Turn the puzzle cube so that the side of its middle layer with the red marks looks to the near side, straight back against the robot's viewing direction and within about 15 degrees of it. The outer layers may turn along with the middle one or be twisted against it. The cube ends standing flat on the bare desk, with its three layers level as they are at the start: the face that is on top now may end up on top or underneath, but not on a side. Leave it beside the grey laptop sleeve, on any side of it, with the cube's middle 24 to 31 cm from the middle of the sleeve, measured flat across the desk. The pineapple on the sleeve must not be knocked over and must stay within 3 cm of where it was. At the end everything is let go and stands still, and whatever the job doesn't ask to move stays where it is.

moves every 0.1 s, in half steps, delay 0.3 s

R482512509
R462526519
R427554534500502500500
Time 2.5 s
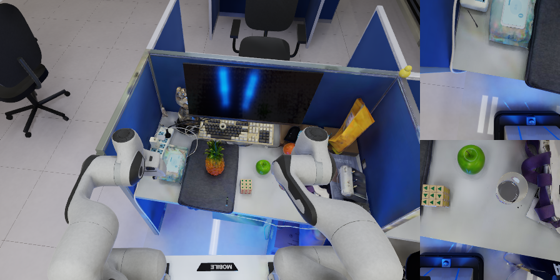C555 R581734366501600501600499502079e580656248 L428734365498600499600502498079e428655248

R397582547497506501500
R377614557495506502500
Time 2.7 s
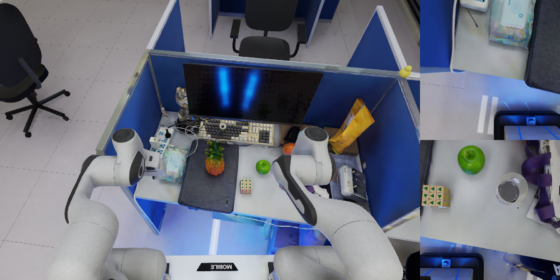C555 R580734366502600501600498502078e580656248 L428734365498600499600502498078e428655248

R371636561492508504500
R377650561490508503500
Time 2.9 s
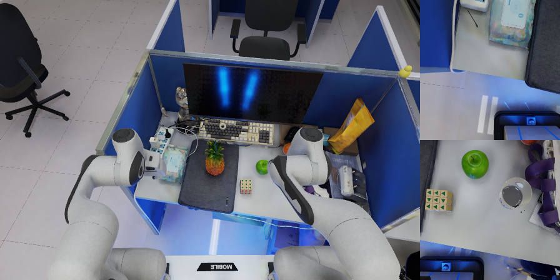C555 R574737369502600504600498502078e580654252 L428734365498600499600502498078e428655248

R384656559490508503500
R401652555490508505500
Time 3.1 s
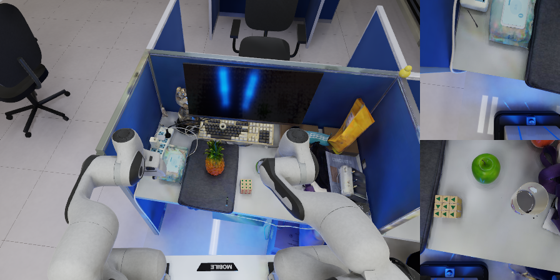C555 R564745373502600505600498501078e579651260 L428734365498600499600502498078e428655248

R412646552492508506500
R432632544492508504500
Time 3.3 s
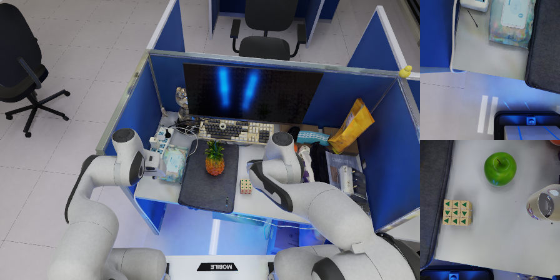C555 R556755376503600504600497500078e577649272 L428734365498600499600502498078e428655248

R445620536493506502500
R460596529494504500500
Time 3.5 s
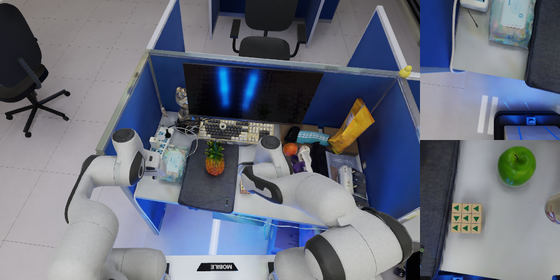C555 R549766380501600503600499499078e575648285 L428734365498600499600502498078e428655248

R469578521
R480552516
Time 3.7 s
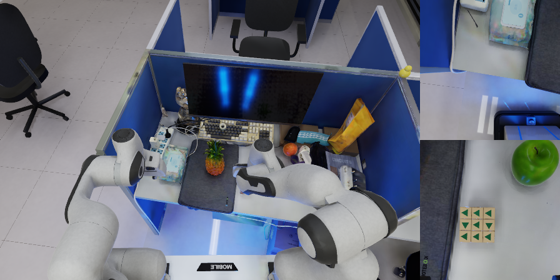C555 R545775382500600502600500497078e574649296 L428734365498600499600502498078e428655248

R485536512
R489520509
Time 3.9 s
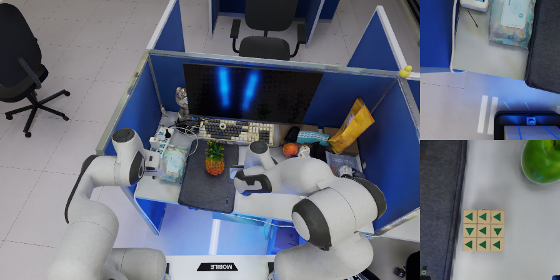C555 R543779383500600501600500497078e573650302 L428734365498600499600502498078e428655248

R492512506
R494510504
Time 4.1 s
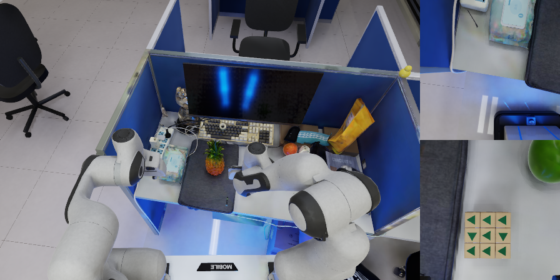C555 R542783384500600500600500497078e573651306 L428734365498600499600502498078e428655248

R494510504
R495510502
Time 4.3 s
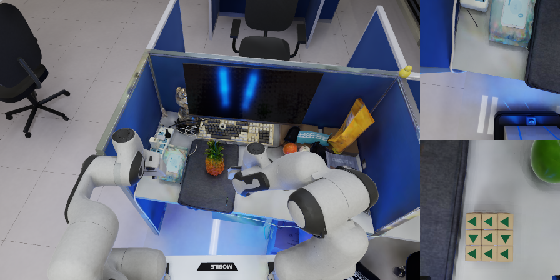C555 R542784384500600500600500497078e573652308 L428734365498600499600502498078e428655248

R495510502
R495510502
R495510502
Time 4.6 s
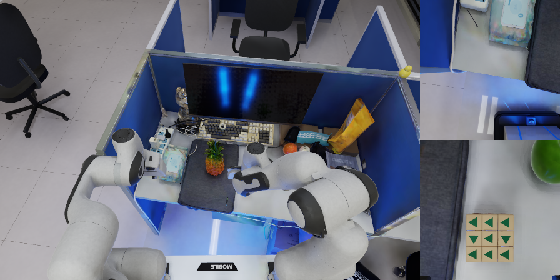C555 R542784384500600500600500497078e573652308 L428734365498600499600502498078e428655248

R497508503
R499504502
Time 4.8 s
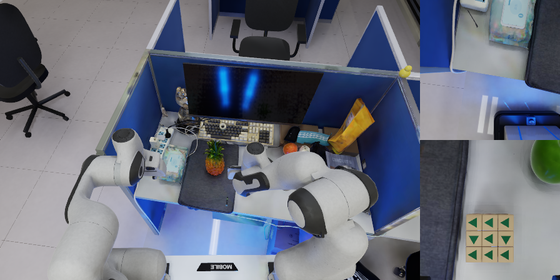C555 R541784384500600500600500496078e573652308 L428734365498600499600502498078e428655248

hold
hold
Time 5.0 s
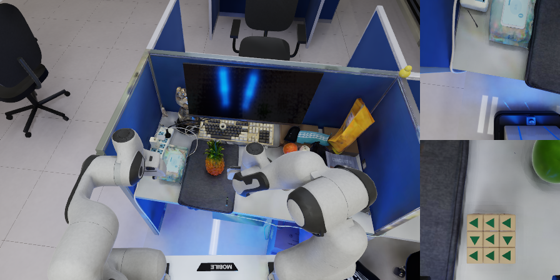C555 R541785385501600500600499496078e572652309 L428734365498600499600502498078e428655248

R502496501
hold
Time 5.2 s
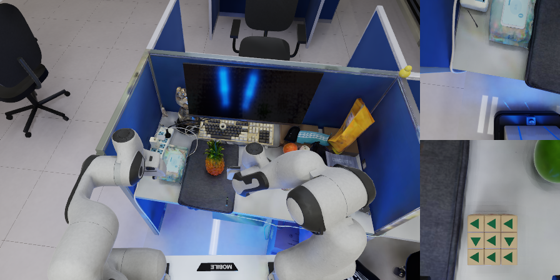C555 R541786385500600499600500496078e572652310 L428734365498600499600502498078e428655248

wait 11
R502510505
R504522512
R506548525
R505574535
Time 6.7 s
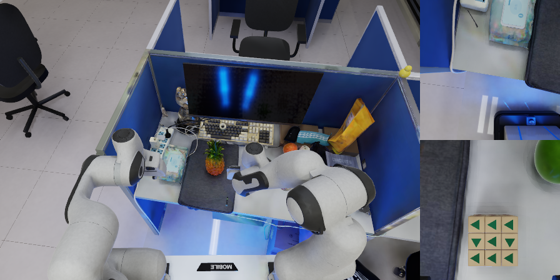C555 R541786385500600499600500496078e572652310 L428734365498600499600502498078e428655248

R500598536
R495614534
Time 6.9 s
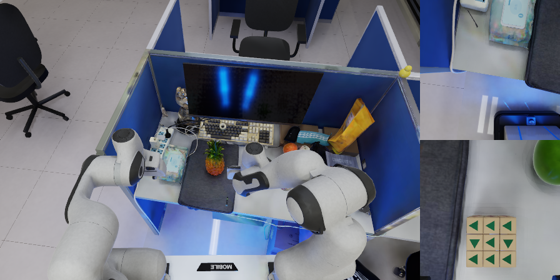C555 R542786386501600500600499497078e573653311 L428734365498600499600502498078e428655248

R491614526
R487608519
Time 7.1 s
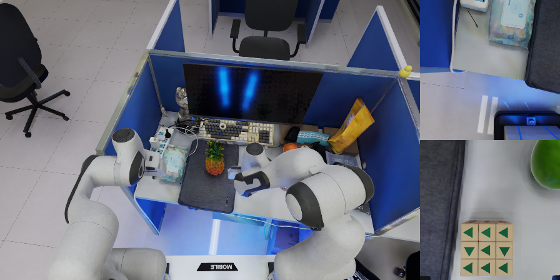C555 R543790388502600501600498497078e573655316 L428734365498600499600502498078e428655248

R487590513
R486576510
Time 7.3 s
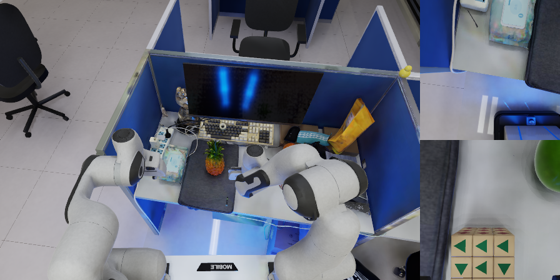C555 R543795389501600501600499496078e572657321 L428734365498600499600502498078e428655248

R489558509
R490546509
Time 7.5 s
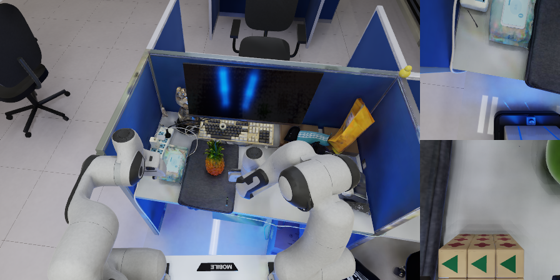C555 R543804390501600500600499496078e571661328 L428734365498600499600502498078e428655248

R491534507
R494526506
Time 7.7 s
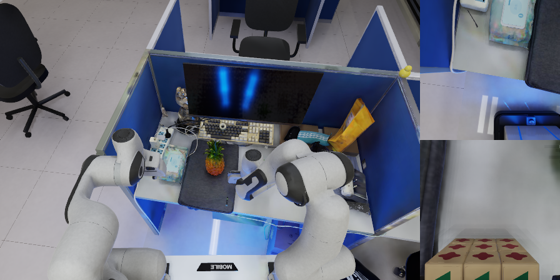C555 R543808390501600499600499496078e570664332 L428734365498600499600502498078e428655248

R493510495
R493498485
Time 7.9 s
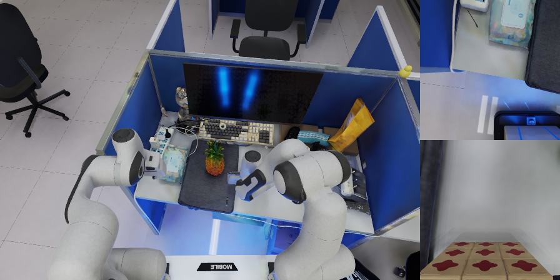C555 R543810390501600499600499496078e570665333 L428734365498600499600502498078e428655248

R493498485501502503460
R494498485501502503460
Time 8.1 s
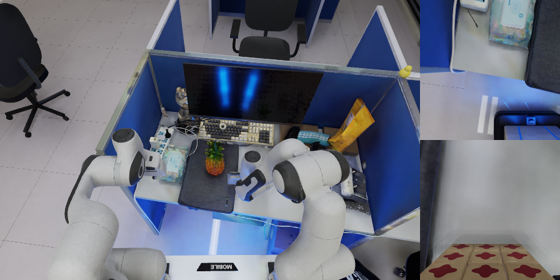C555 R542810390501600499600499496078e569666334 L428734365498600499600502498078e428655248

R496498486499502502460
R497498484500500500460
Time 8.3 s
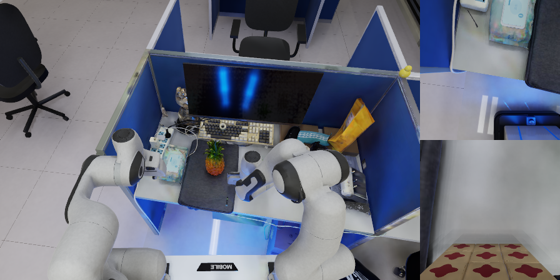C555 R542810390501600499600499496063e569666334 L428734365498600499600502498078e428655248

R496498486500500500460
R496498486500500500460
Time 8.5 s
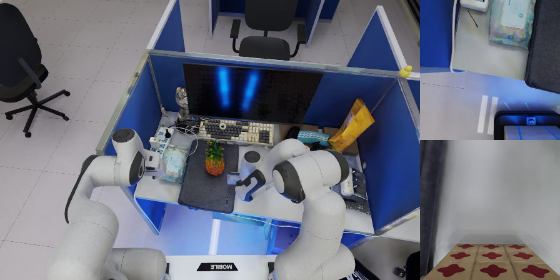C555 R542810390500600500600500496057e569666334 L428734365498600499600502498078e428655248

R496480486
R498462489
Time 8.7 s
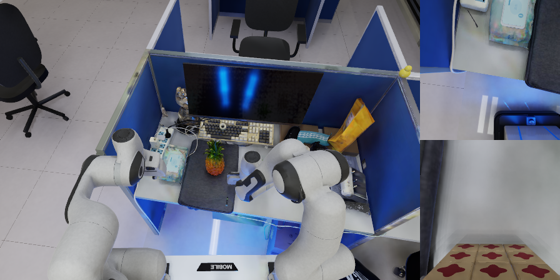C555 R542810390500600500600500496057e569665334 L428734365498600499600502498078e428655248

R498436493
R501416498
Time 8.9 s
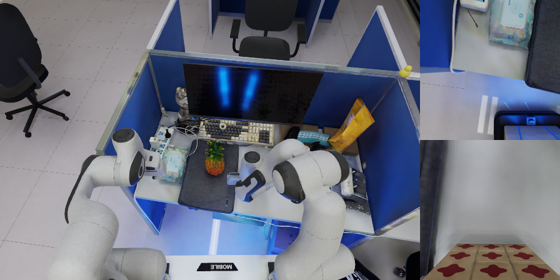C555 R542810389501600499600499496057e569665333 L428734365498600499600502498078e428655248

R504416499
R507424498
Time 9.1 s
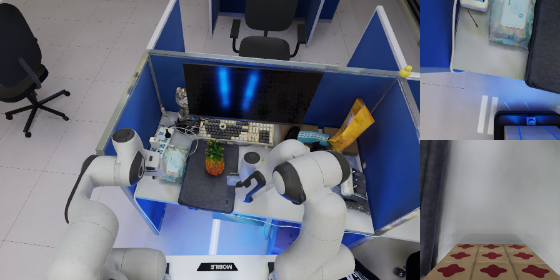C555 R541807388500600500600500497057e570663331 L428734365498600499600502498078e428655248

R510450497
R508476494
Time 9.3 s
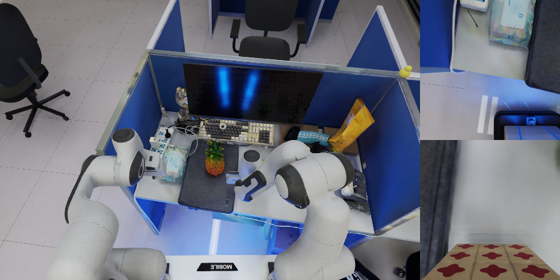C555 R541801389501600501600499496057e570660326 L428734365498600499600502498078e428655248

R506492496
R505502498
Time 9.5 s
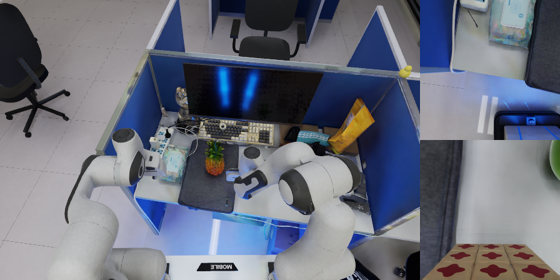C555 R541796389501600501600499495057e571658322 L428734365498600499600502498078e428655248

hold
hold
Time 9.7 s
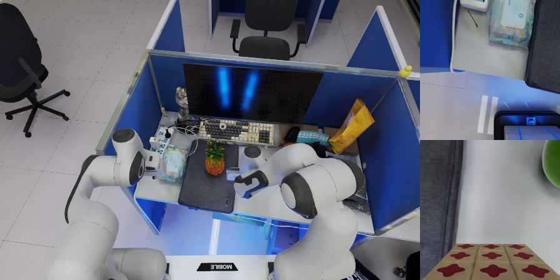C555 R541795388502600502600499495057e571657320 L428734365498600499600502498078e428655248

hold
hold
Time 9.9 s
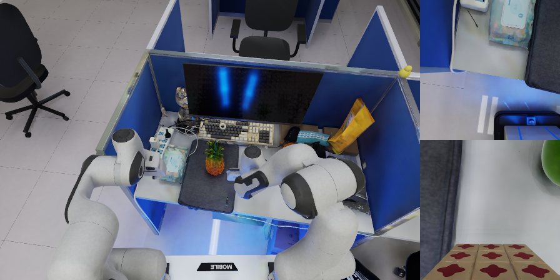C555 R541795388501600501600499495057e572657320 L428734365498600499600502498078e428655248

hold
R497500503
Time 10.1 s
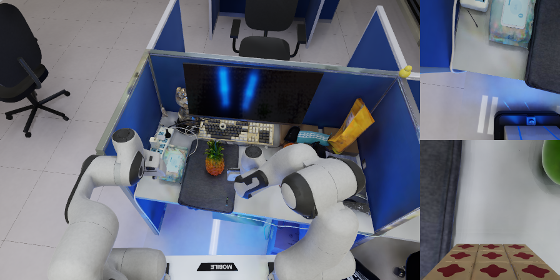C555 R542795388501600500600499496057e572657320 L428734365498600499600502498078e428655248

R497500503
R497500503
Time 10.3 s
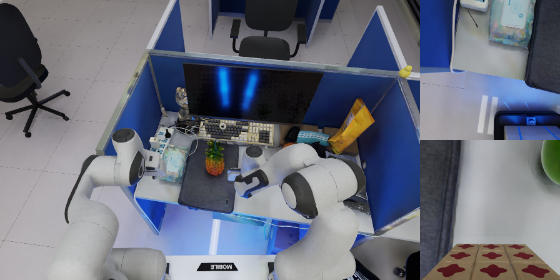C555 R542795388500600500600500496057e572657320 L428734365498600499600502498078e428655248

R498500506
R499500504
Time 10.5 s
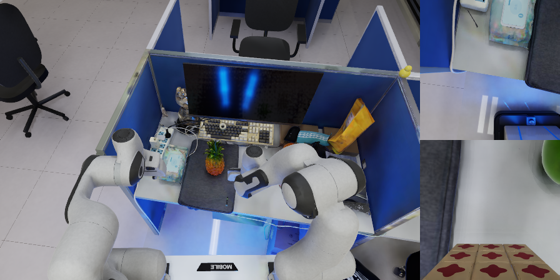C555 R542795388500600500600500496057e572657320 L428734365498600499600502498078e428655248

R499500504
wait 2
R503502497500492500490
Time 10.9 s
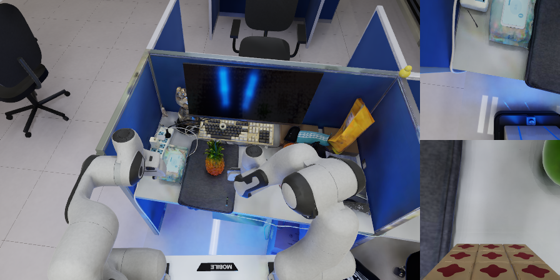C555 R542795388500600500600500496057e572657320 L428734365498600499600502498078e428655248

R506502494500484500490
R513502487500458500490
R519502481500436500490
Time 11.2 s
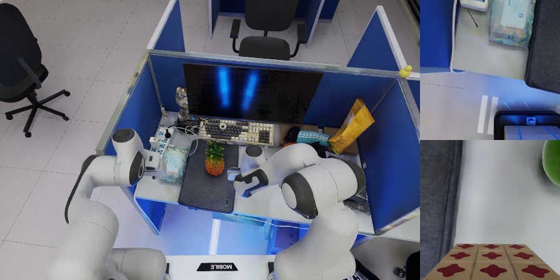C555 R542795388500600500600500497057e572657320 L428734365498600499600502498078e428655248

R528502474500406500490
R533502467500384500490
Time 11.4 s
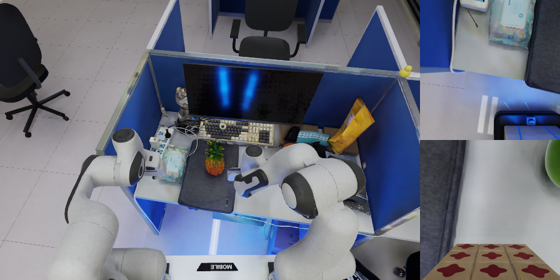C555 R542795388500600500600500505057e572657320 L428734365498600499600502498078e428655248

R536500464502366501490
R536496462504358499490
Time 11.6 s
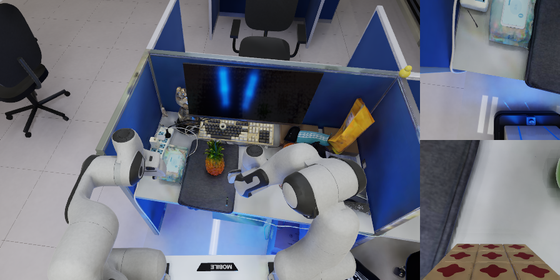C555 R543795388500600499598500520057e573657320 L428734365498600499600502498078e428655248

R537492460506352500490
R538490458506350500490
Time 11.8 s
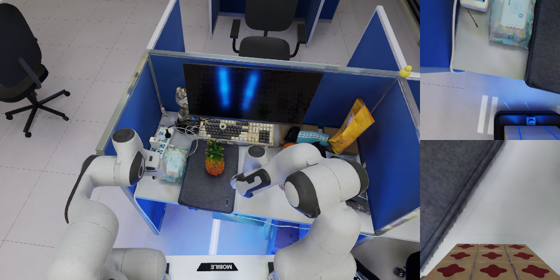C555 R545796386499600497583502556057e575657320 L428734365498600499600502498078e428655248

R537490460507350498490
R537490460509348499490
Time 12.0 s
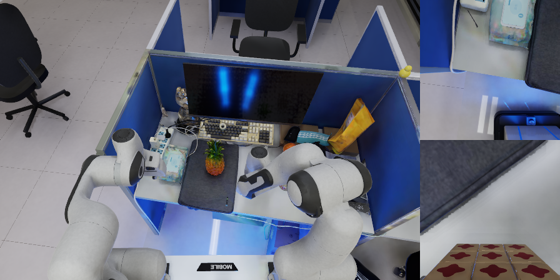C555 R547796384499600497556503583057e577656320 L428734365498600499600502498078e428655248

R534490463509348499490
R533492465509346499490
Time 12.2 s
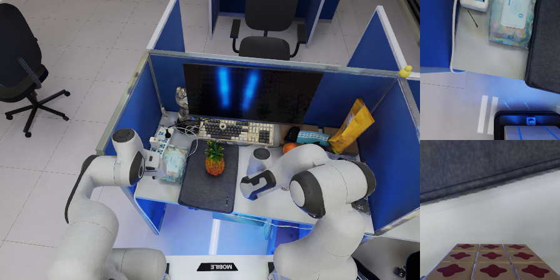C555 R549796383498600497531504595057e578656319 L428734365498600499600502498078e428655248

R531492466507348498490
R528492469507352498490
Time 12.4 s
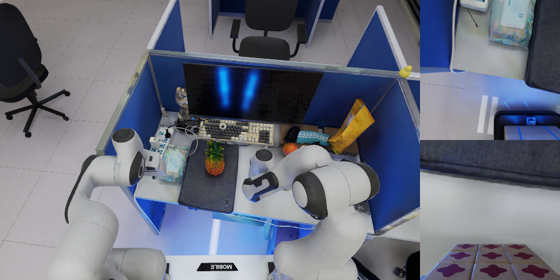C555 R551796381498600497483503598057e579655317 L428734365498600499600502498078e428655248

R524494472507364498490
R522494474507378498490
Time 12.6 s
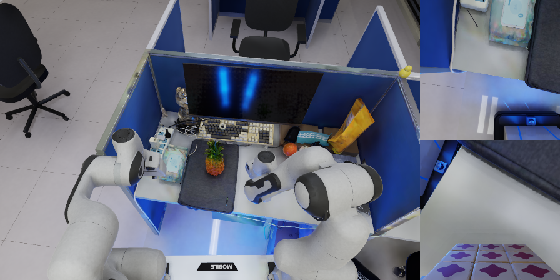C555 R553796380498600497455502589057e580655317 L428734365498600499600502498078e428655248

R518498479508398496490
R515502480508414496490
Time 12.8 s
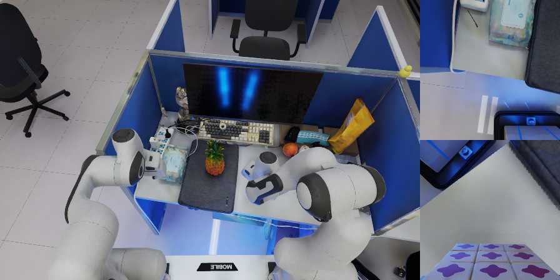C555 R554796378498600497425501566057e581654316 L428734365498600499600502498078e428655248

R510510482508434496490
R507518486507450498490
